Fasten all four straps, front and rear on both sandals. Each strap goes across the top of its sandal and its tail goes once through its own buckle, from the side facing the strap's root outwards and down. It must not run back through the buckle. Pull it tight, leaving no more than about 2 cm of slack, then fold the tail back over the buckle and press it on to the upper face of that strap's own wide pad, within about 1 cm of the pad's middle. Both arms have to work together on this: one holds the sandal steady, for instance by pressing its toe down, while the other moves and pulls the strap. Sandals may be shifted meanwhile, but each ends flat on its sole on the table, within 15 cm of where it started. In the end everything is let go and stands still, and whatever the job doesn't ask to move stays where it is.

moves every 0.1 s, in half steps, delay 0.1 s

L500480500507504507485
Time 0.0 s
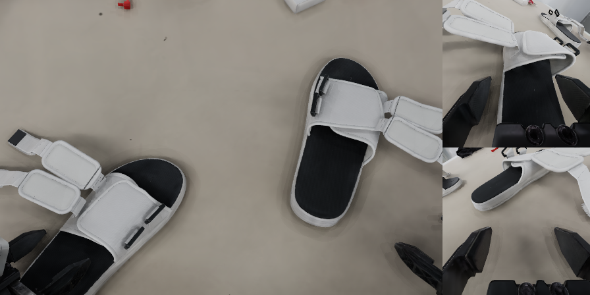C563 R567660303443541571582527551082e579637227 L451658297561538570580468448082e441638223

L500460500515510515485
L498458500530518527487
L498460504541524534494
L498474504546528541492
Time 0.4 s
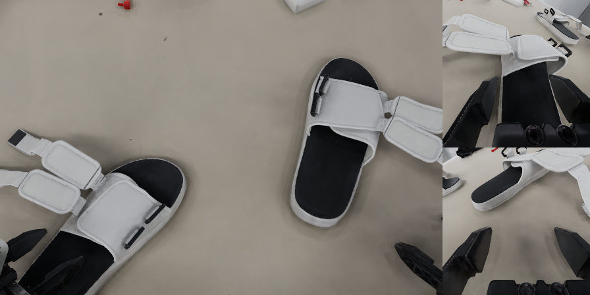C563 R567660303443541571582527551082e579637227 L451654297562537569578479441064e441637223

L498484502546528543494
L500488502546528543492
L500486502546530543494
L500486500546530543492
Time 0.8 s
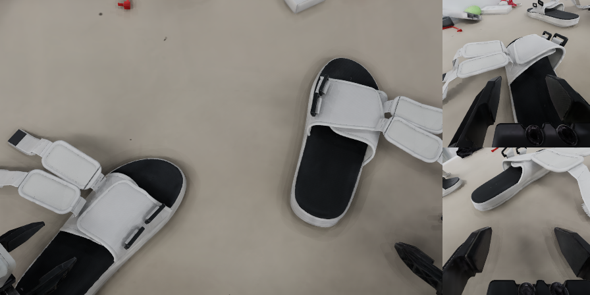C563 R567660303443541571582527551082e579637227 L451652297564535569569514429054e441637223

L500488500546530543494
L502490498546530543492
L500490498546530543494
L500490498546530543492
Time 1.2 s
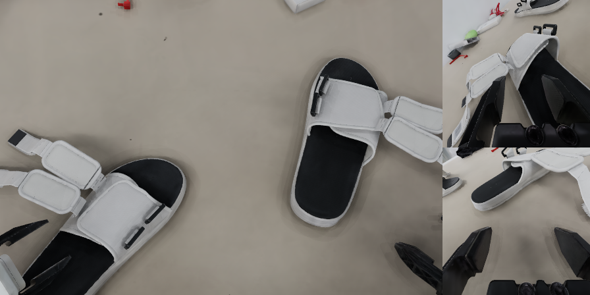C563 R567660303443541571582527551082e579637227 L451650297567534566549547426044e442638227

L498490498546528543494
L498492496546528543492e489486529
L498492496544528544495e485480531
L502494496529520529500
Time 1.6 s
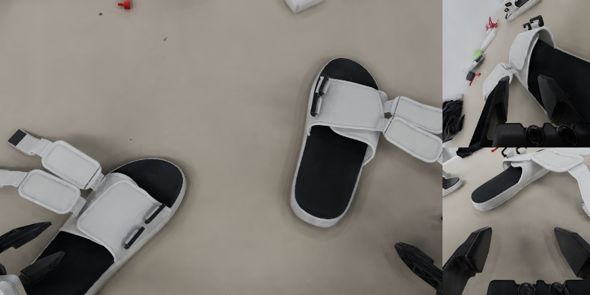C563 R567660303443541571582527551082e579637227 L451649297569534564522574437034e441638232

L502494496515510513500
L500494498506504505500
L500492500506504505500
L500492502506504505500
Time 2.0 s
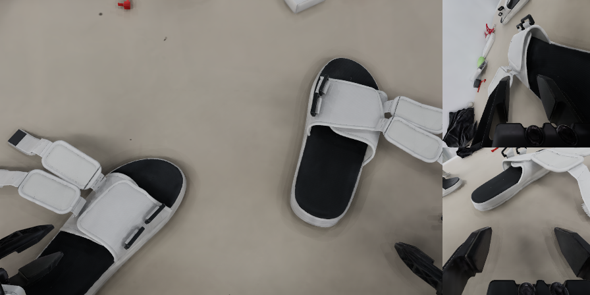C563 R567660303443541571582527551082e579637227 L452649296570534562513580442033e440637234

L500490502504502504500
L500494500
L500494500
L498496502
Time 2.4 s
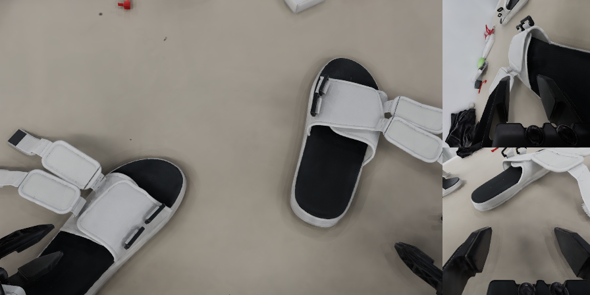C563 R567660303443541571582527551082e579637227 L452649296570535562511581442033e440636234

hold
hold
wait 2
L513510511
L522520518
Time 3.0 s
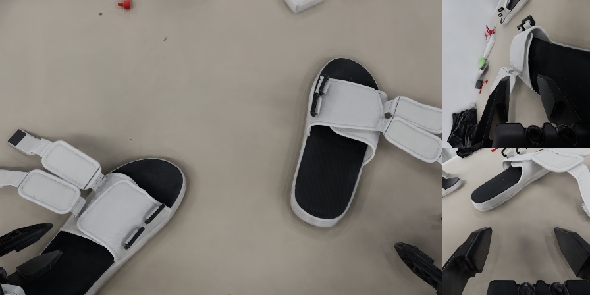C563 R567660303443541571582527551082e579637227 L452648297570535562511581443033e440636235

L524522518
L521520516
L519516516
L519512514
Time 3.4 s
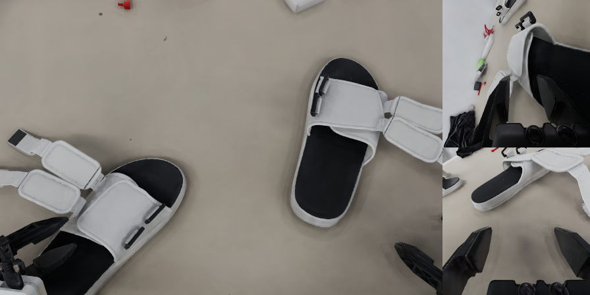C563 R567660303443541571582527551082e579637227 L455651300570535562510582443033e442638237

L515512511
L515508511
L517506512
L517508510
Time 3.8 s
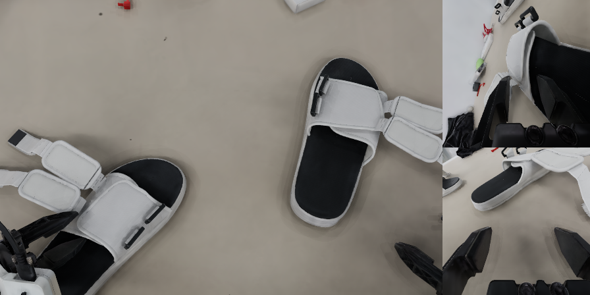C563 R567660303443541571582527551082e579637227 L457653302570535563510581443033e444639238

L515506508500502498487
L514506505500502498487
L512512501498502498483
L510514499496502498486
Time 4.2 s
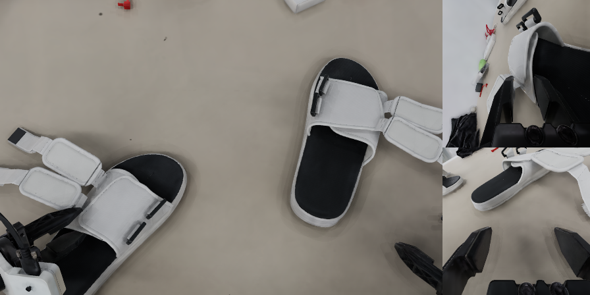C563 R567660303443541571582527551082e579637227 L458652304570533564510583445023e444640240

L510516497494502497489
L511520493492502499491
L511520493492502499491
L511518493492502499491
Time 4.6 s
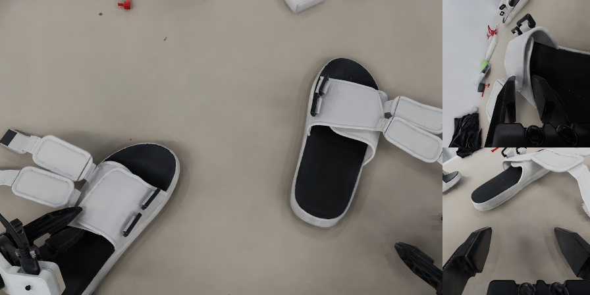C563 R567660303443541571582527551082e579637227 L458651304570532564511584447019e444640240

L511520493492502497490
L511520493492502497490
L511520493492502497490
L511520493492502497490
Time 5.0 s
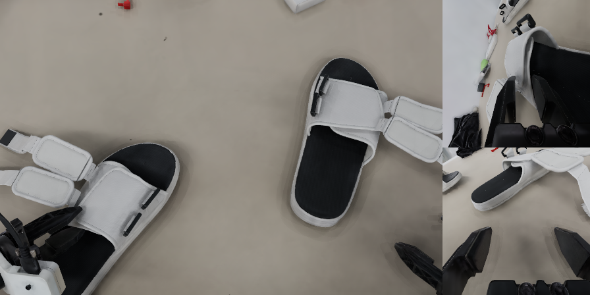C563 R567660303443541571582527551082e579637227 L458651304569532564511584446019e444640240

L511520493492502497490
L511520493492502497490
L511520493492502499490
L511520493492502499490
L511518493492502497490
L511520493492502497490
L511520493492502497490
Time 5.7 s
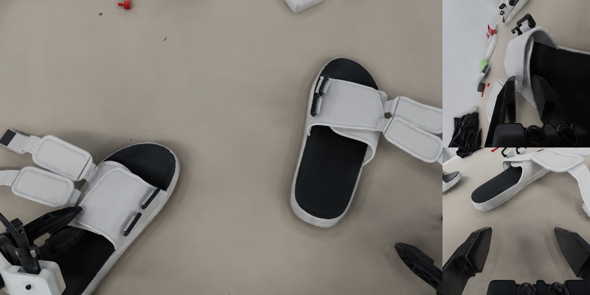C563 R567660303443541571582527551082e579637227 L458651304569532564511584446019e445640239

L511520493492502499490
L511520493492502497490
L511518493492502497490
L511520493492502497490
R492470501500500500492 L518520498492492497490
R484442500500500500492 L526520503492480497490
R478424500502498500495 L530518505492476499490
R465428505506494499495 L531518509492472501490
R451434509508490497495 L531518509492468501490
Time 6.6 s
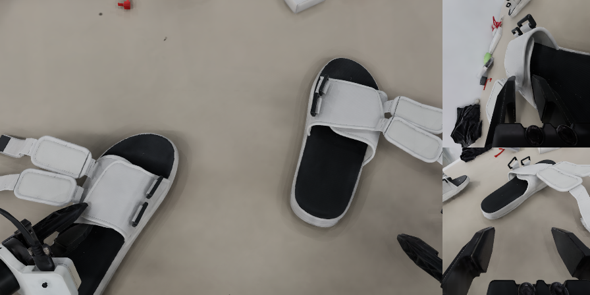C563 R565653304443541571582526551075e581635227 L460651306563530572518584449019e447643235

R455450510508490497500 L527518507492474501490
R447468513511484493500 L525518506492474501490
R436480516515480491500 L527520507492474499490
R428486517515478491500 L530518505492474499490
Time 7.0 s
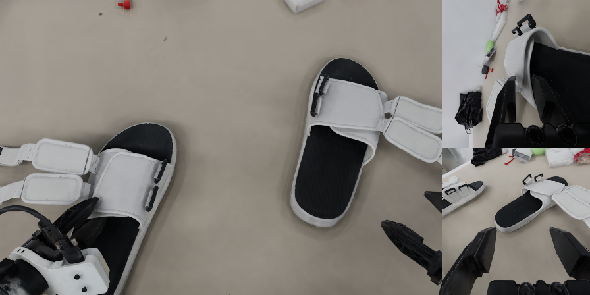C563 R557644305439539569579522557070e582635230 L463651308549532581527583452019e455648231

R426492519515480489500 L530520505492474501490
R422494521515478489500 L532520503492474501490
R422496521517478492500 L532518503492474499490
R423500523513480493492 L534520503490474499490
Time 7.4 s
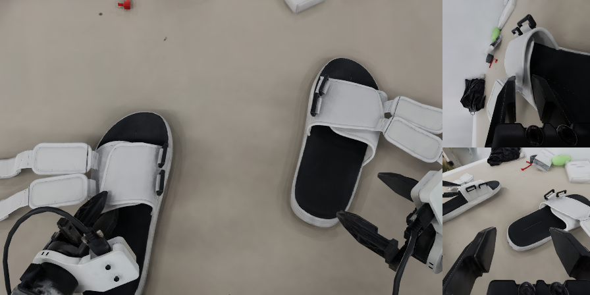C563 R542641309431535563570511571070e580637238 L467651310531530590537584459019e466652229

R450502515507488495492e489506531 L528520501492486499490e533504489
R479504508502494496500e494502516 L522520496492496499490e503500488
R469504511502494496500 L526522499490492499490
R471500513504494498500e490504523 L526520499490492495490e519500492
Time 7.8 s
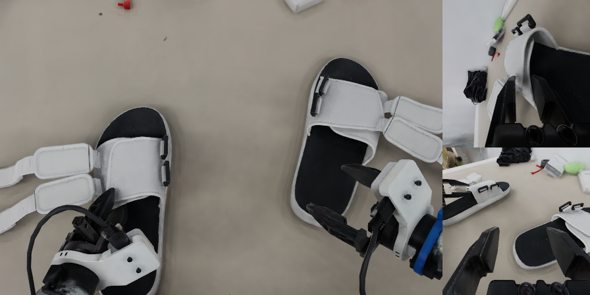C563 R533641312427534559564506576063e578638243 L468651311520531593540584463019e471653228

R481500508e494502516 L524520496490498497490e509500491
R498502504e500500504 L523522492492504497490e491498489
R475498514504494498500 L528520497492496495490
R475498512504496498486e492502521 L528520497492496495490e515500491
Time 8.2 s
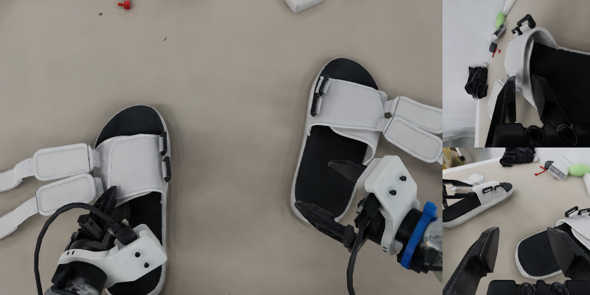C563 R530641313425534557562505578063e577638246 L469651312516531594541584466019e471653227

R483498508504498498486e495500514 L525522494490498495490e505500492
R496498504502500498493e498500504 L525522492490504497490e491498491
R470500515502494498500 L531522495490494495490
R470498515e485502527 L531522495490494495490e519500494
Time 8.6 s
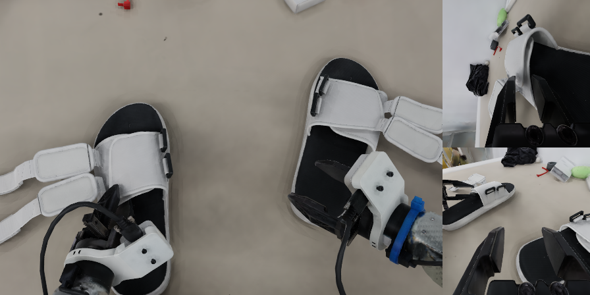C563 R527641314425534557561504579049e576638248 L470651312512531594542584467019e471653227

R483502510e490502517 L527522495490498495490e509500493
R470506515500496498500 L530522497490494497490
R470502515e484502525 L531522495490494495490e518500496
R481500510e490500517 L527522495490498495490e507500495
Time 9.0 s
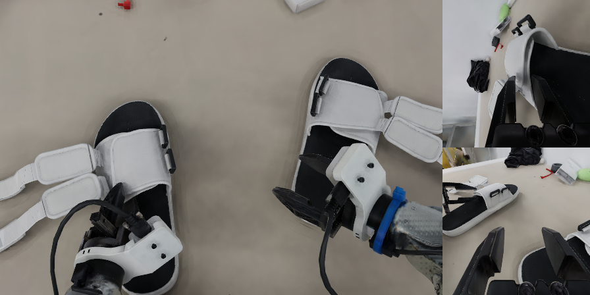C563 R522641316423534554559504581049e574639252 L471651313507530595545584470018e472653227

R498500504e500498504 L525524492490504497490e491500493
R474498516502496500500 L531524495490496495490
R472498515502496500486e486500525 L531522495490496495490e516500498
R483498512502498498486e490498517 L529522495490498495490e506500499
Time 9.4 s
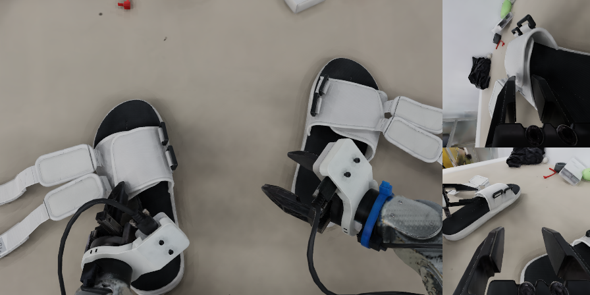C563 R518642318422534552557504582046e572639254 L472650313501530595547584473018e472653227

R495496506502500498493e497498506 L525522492490504497490e490500497
R470496517504496498500 L529522495490498495490
R470496517504496498500e482498524 L529522495491498493490e512500499
R481498512e488498517 L527522493490500495490e504500498
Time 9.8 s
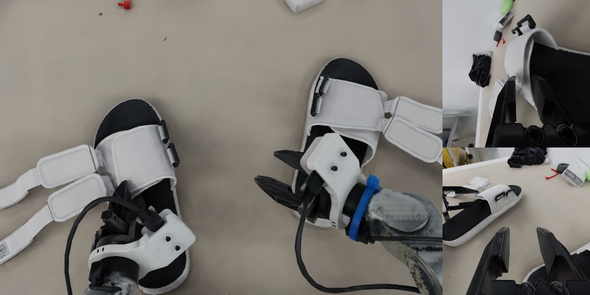C563 R515643319421534551556504583036e570639257 L473650314497530595548584475018e472653228

R468500519502494500500 L531522495492496497490
R468494517504494500500e480498524 L531522495492498495490e512500501
R479496512e486498517 L527522495490500495490e504500500
R494496503e497498506 L525524492490506497490e490500501
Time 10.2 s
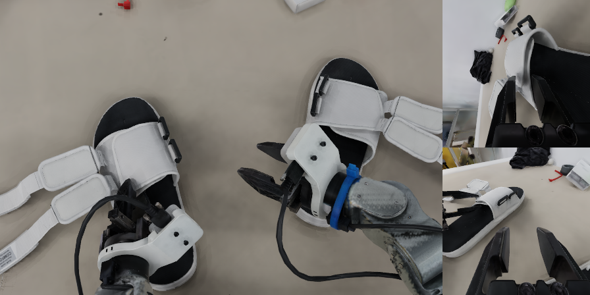C563 R511643322420534550554504584036e567639261 L474650314493529595549584478018e474653229

R468494515502494500500 L529524493490498495490
R468492515504494500500e480496522 L529522493490498495490e510500503
R481494510 L527524493488498495490
R494496501e498498504 L527524493490502497490e504500502
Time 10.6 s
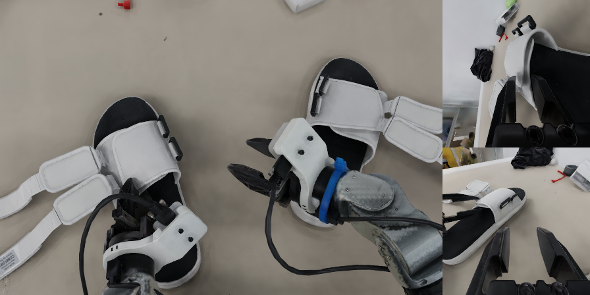C563 R508644323420534549553504585036e565639263 L474650315490529595550584479018e473653231

R494492501 L529524493490500497490
R494492501 L527524493490502497506
R496492502 L525524492490504495500
R496492502 L525524490490506495500
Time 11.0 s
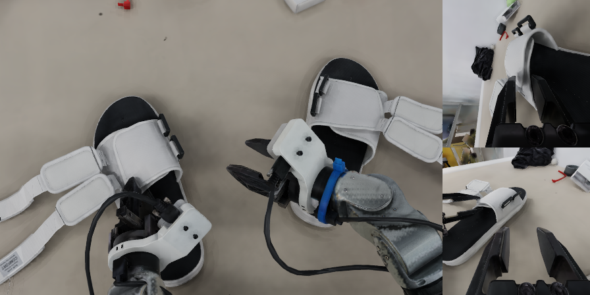C563 R507644323419534548553503585036e565639263 L475650315487529595550584481018e473653232

R498494502 L525524490490506495500
R498494502 L523524490490506495500
L525524490490506495514
L523524488488506495508
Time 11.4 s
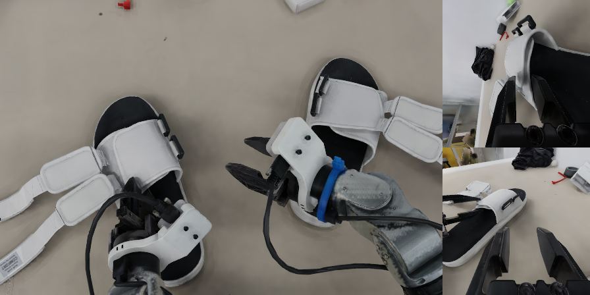C563 R507643323419534548552502585036e565638263 L475651315487529595550584481021e473653232

L522514476490504495507
Re498500500 L518508478492504497500e501500488
L517500471494502497500
Re500500500 L516498479e497500492
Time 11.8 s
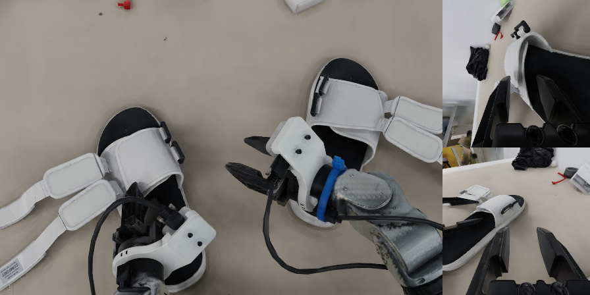C563 R507643323419534549552502585036e565638263 L477653312489534594551583476032e473653230

L515480471
Re500500500 L516480479e496500498
L512464475
Re500500500 L511474485e496500502
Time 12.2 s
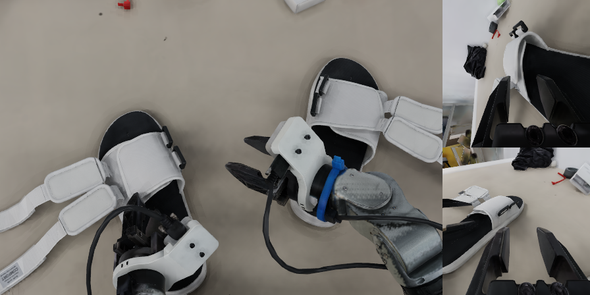C563 R507643324419534549552502585036e565638263 L477652309490537592551582473032e472653229

L511470485
Re500500500 L511482491e496500504
L511472489
L511476493
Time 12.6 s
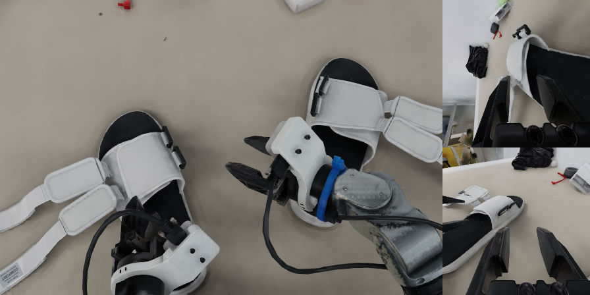C563 R507643324419534549552502585036e565638263 L478649307490537592551582473032e471653230

L509480495
L510488497
L510490499
L510490499
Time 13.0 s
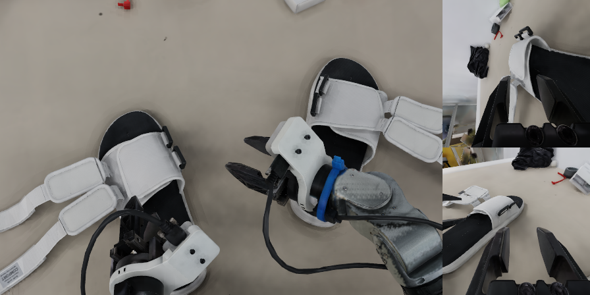C563 R507643324419534549552502585036e565638263 L478647306490537592551582473032e470653230

L510490499
L506492499
L504496498
hold
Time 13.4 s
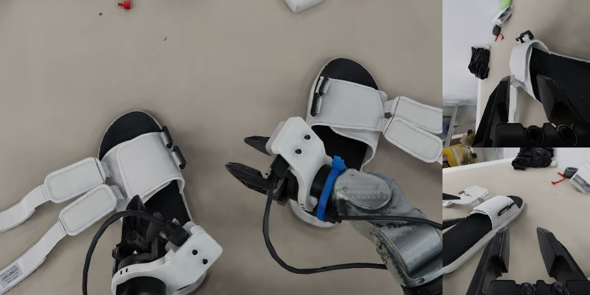C563 R507643324419534549552502585036e565638263 L479646306490535593551582474032e471653231

hold
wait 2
Re500500500 Le494500503
Re500500500 Le487498509
hold
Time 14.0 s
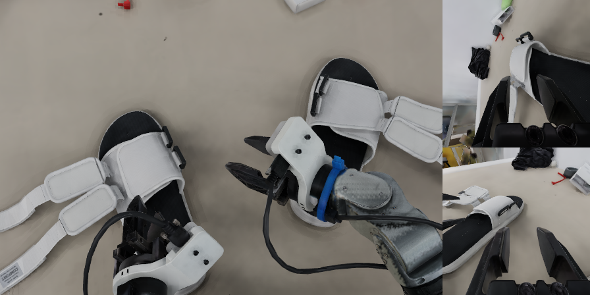C563 R507643324419534549552502585036e565638263 L479646306490535593551582475032e471653231

hold
hold
hold
hold
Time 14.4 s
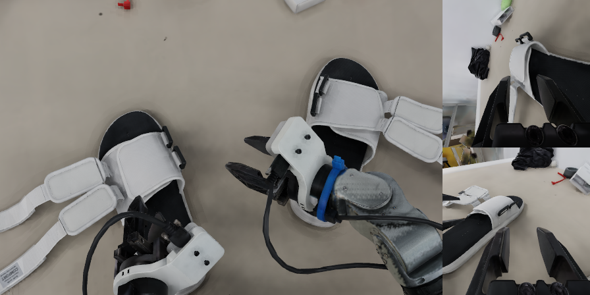C563 R507643324419534549552502585036e565638263 L479646306491535593551582474032e470653231

hold
hold
hold
hold
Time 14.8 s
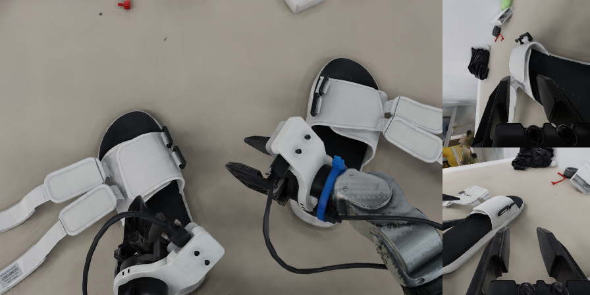C563 R507643324419534549552502585036e564638264 L479646306491535593552582474032e468652232

R461504506 L457482512499514488500
R422508513498502500500 L415466524498526476500
R437512512 L407458527500522458500
R477516506496502496500 L423460523501510446500
R500512502 L434472516500494440500
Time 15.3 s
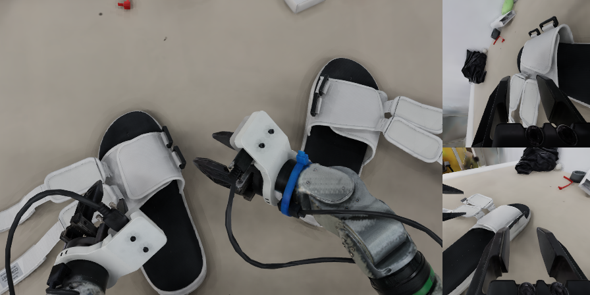C563 R497643325419533548552504585036e558639267 L467642310507537593560573467032e457649232

R498506500 L436482514496486439500
L451490509494474435500
L459500506490468433500
L468506503487464430500
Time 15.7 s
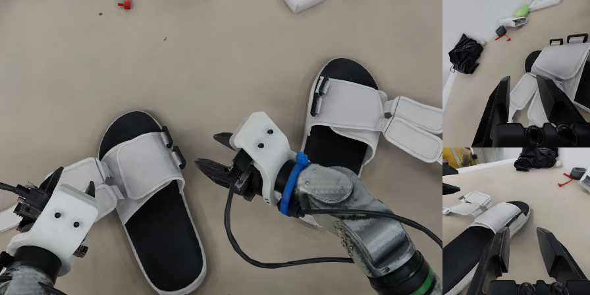C563 R497644325419534548552504585036e558639267 L458638312512534593583549472032e458649235

L470504501489464431500
L470506499487464430500
L472510499487464430500
L472510499487464430500
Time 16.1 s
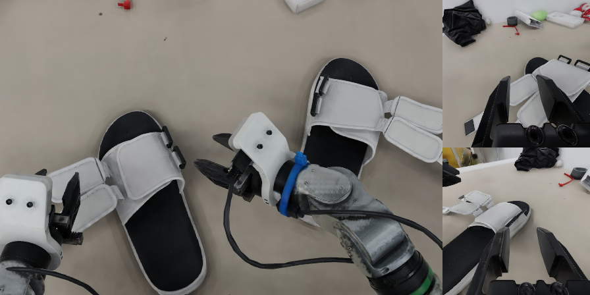C563 R497644325419534548552504585036e558639267 L452639313505536593600503493032e466649246

L474512497489462431500
L472514495489460431500e569466573
L471518491488456433500
L473520489488468461500
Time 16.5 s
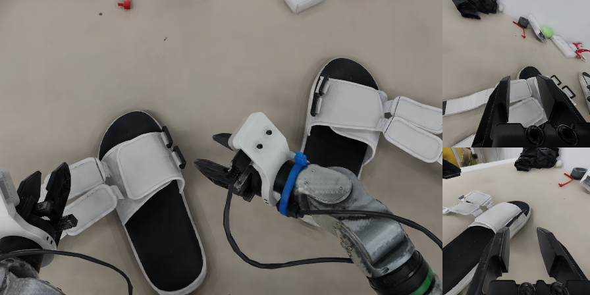C563 R497644325419534548552503585036e558639267 L449639313501537593590460515032e474645257

L485518490489486485500
L496508498
L504500502
L506500505
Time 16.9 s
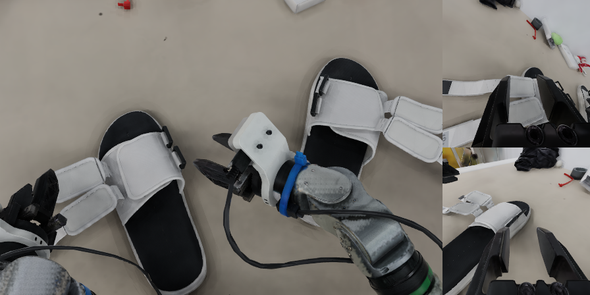C563 R497644325419534548552503585036e558639267 L446641311496542591582450527032e478641262

L506498505
L506498505
L506498505
L504498502
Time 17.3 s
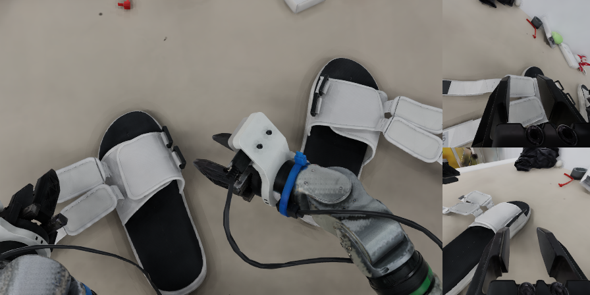C563 R497644325419534548552503585036e558639267 L447642311496542591583451527032e478641262

L502498502
hold
hold
hold
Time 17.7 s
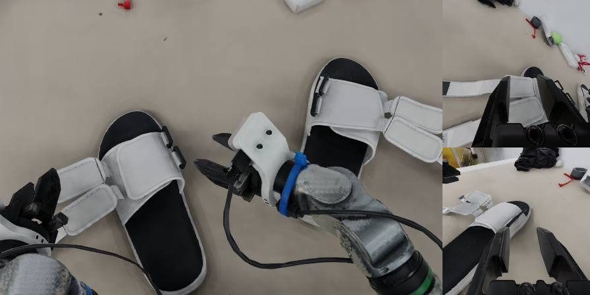C563 R497644325419534548552503585036e558639267 L447641312497542591583451526032e478641262

hold
Le502500500
Le500500500
L496502502500500504500e498502498
L494504501499502506500e496504496
L492502503501504510500e493506493
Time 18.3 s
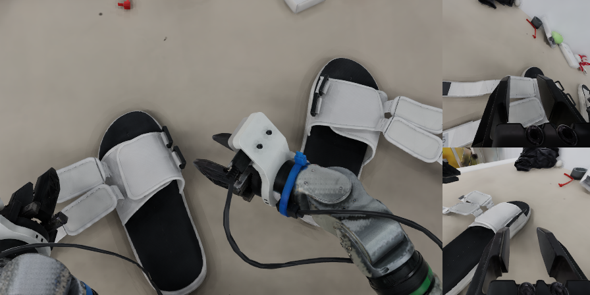C563 R497644325419534548552503585036e558639267 L446641312496542590584452526032e478641262

L489500505501504512500e489506493
L489498505501506514500e487506493
L489496507502506516500e487506493
L487498509502506518500e485508490
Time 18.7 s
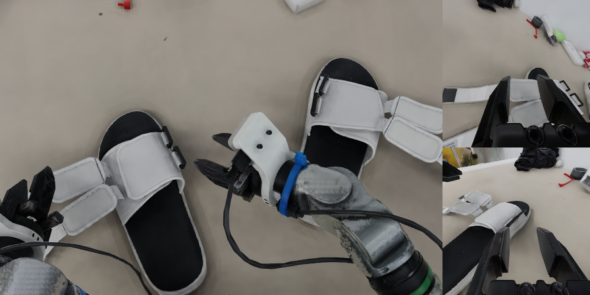C563 R497644325419534548552503585036e558639267 L444641313495542591587458524032e476642261

L487496511502508518500e483508488
L487492511504508520500e481508488
L487492513504508522500e481510486
L489492513506508523500e479510484
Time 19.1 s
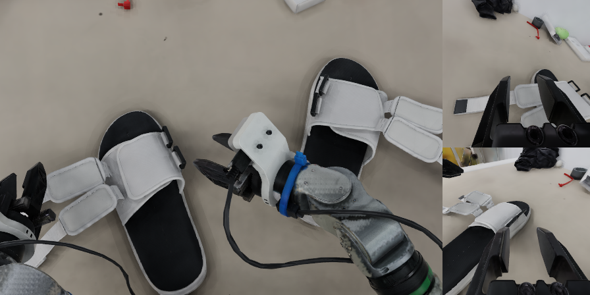C563 R497644325419534548552503585036e558639267 L442641314494541591593468521032e473644259

L490486515508508523500e478510482
L492484515510508521500e478510482
L494478516512508521500e478508482
L496476516514506521500e478508480
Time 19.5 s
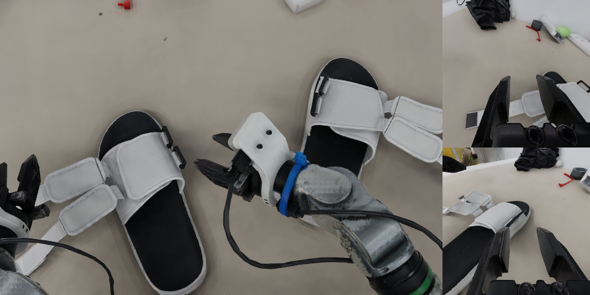C563 R497644325419534548552503585036e558639267 L439639317492536593597481516032e469645256

L498474516516506520500e476508478
L503470514518506518500e474506477
L505466513519506514500e474504477
L507464511519506510500e474504477
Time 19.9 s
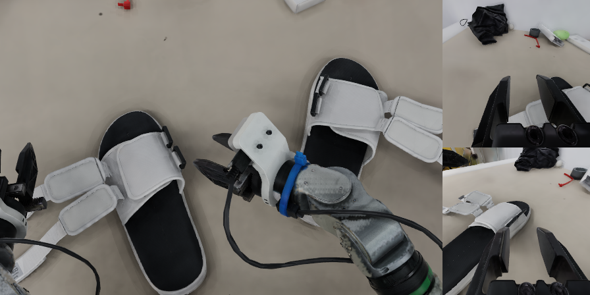C563 R497644325419534548552503585036e558639267 L439635320492528596599492511032e465646252

L507464509521504508500e472502475
L510466505522504504500e474504473
L512466501520504500500e474502473
L510468499518502496500e474500473
